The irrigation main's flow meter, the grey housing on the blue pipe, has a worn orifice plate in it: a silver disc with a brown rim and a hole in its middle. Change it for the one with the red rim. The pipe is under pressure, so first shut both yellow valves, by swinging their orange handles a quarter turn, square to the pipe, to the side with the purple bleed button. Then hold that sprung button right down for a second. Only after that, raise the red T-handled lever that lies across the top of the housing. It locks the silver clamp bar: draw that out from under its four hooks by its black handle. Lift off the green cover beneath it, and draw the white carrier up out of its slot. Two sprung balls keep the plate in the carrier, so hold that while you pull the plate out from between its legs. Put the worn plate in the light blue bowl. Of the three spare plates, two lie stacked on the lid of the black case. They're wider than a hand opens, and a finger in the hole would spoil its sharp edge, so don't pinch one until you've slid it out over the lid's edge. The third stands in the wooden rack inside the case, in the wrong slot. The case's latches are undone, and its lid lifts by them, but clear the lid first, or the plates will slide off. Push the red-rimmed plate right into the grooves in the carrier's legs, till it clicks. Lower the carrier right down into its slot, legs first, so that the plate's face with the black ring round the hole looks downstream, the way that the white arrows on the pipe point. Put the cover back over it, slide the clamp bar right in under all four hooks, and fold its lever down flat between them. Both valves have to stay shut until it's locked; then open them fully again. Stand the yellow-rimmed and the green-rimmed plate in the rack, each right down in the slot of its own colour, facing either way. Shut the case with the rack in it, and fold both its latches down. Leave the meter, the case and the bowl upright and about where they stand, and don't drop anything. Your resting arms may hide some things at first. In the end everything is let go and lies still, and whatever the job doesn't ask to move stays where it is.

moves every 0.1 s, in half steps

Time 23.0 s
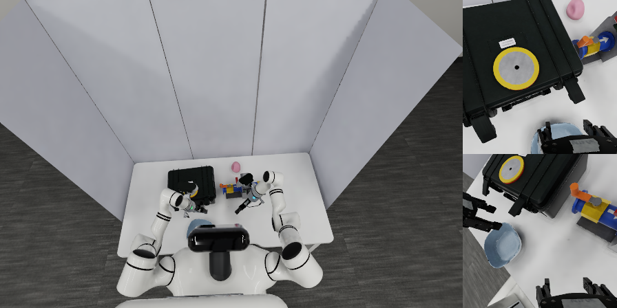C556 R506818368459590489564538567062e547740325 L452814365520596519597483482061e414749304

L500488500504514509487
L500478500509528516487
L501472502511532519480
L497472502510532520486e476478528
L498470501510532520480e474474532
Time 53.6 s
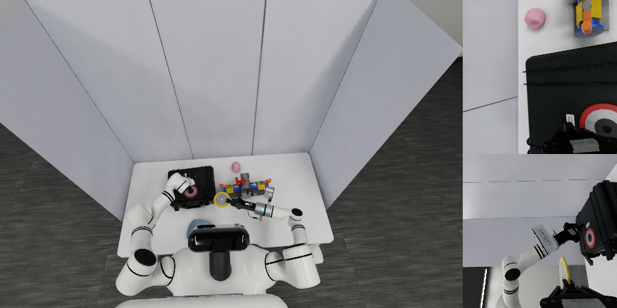C556 R487776364403500524500600501003e566752296 L434810409493586550513550415000e410731324

L499512498
L500514500
L502516499
L500514497
L501510494
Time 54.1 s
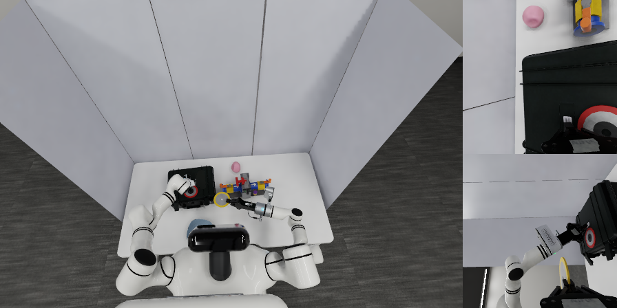C556 R487776364403500524500600501003e566752296 L434814408493587549514550414000e411732324

L500506497
hold
L501500492
L501500484
L501502477
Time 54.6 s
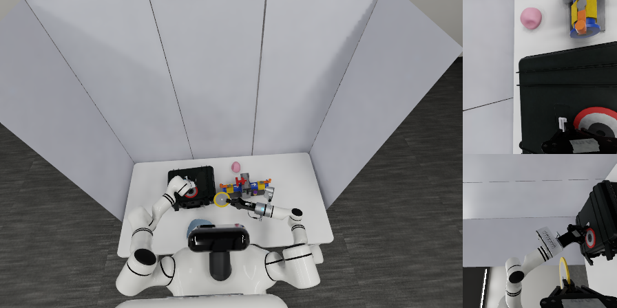C556 R487776364403500524500600501003e566752296 L435814406493587549514550414000e410733322

L500500473
L502500472
L500502473
L499502478
L498502484
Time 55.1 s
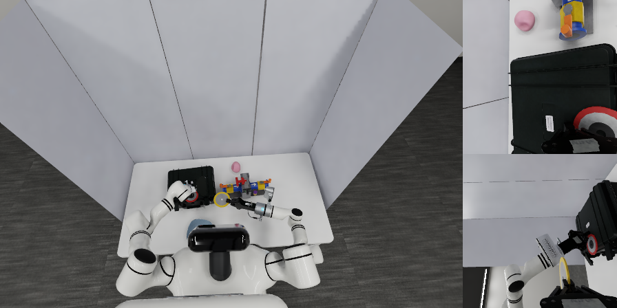C556 R487776364403500524500600501003e566752296 L436814400493587549514550414000e407736319

L497500492
L498500497
L497490502
L496478505
L498474501506500501514
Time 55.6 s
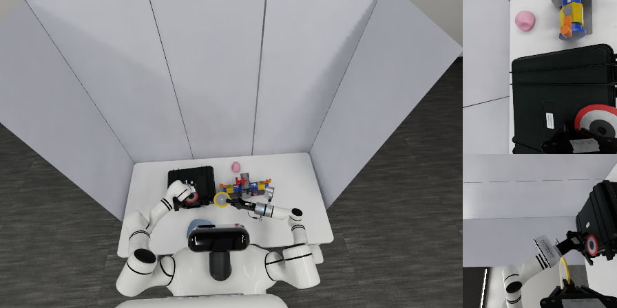C556 R487776364403500524500600501003e566752296 L435811400493586550514551415001e406736318

L500480493513502501505
L497492480517504503500
L495498474520504503500
L499498471521504502505
L502500472523506501506
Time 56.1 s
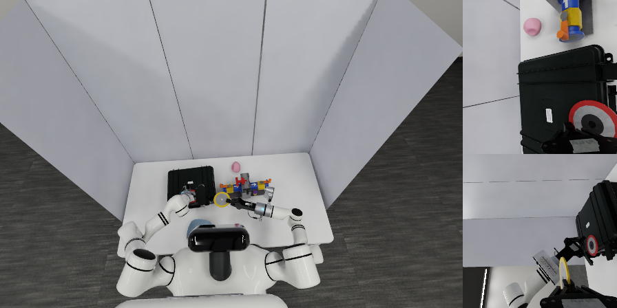C556 R487776364403500524500600501003e566752296 L435809395493576564510565425001e400741307

L502500472523506501505
L500500470520506500500
L502498472520506500505
L500498473521504502505
L502500472521504502500
